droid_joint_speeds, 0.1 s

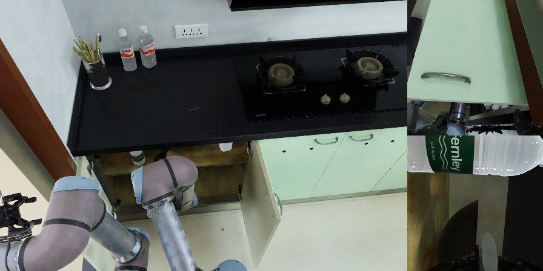R joints 108 -27 109 -268 -117 87, 620 36 -212, 98 -17 9, -8 3 100, 14. L joints -6 -102 -88 -139 66 167, 275 469 0, 33 -82 -47, 93 37 0, 87. Camera -262 -51 1083, 59 -7 -80, -11 -99 0

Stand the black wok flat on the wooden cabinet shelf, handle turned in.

[-0.01, 0.00, 0.00, -0.02, 0.02, -0.02, 0.39, 0.00, 0.00, 0.00, 0.00, 0.00, 0.00, 0.00]
